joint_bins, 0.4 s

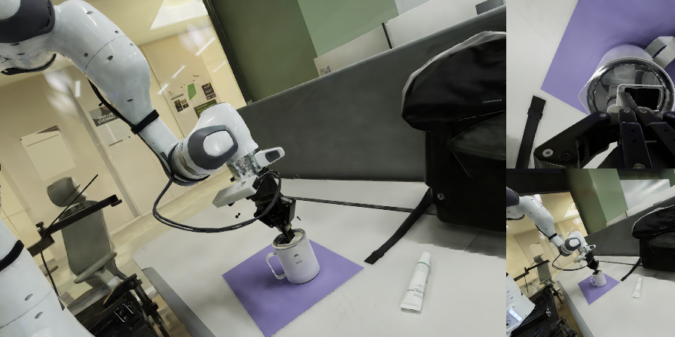R joints 2 27 -10 -135 -17 165 -8, 508 -91 112, 5 -17 -98, -27 95 -18, 0. Camera 161 -682 447, 48 85 -22, 76 -52 -39

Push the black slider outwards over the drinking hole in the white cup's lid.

132 127 127 126 127 128 131 1
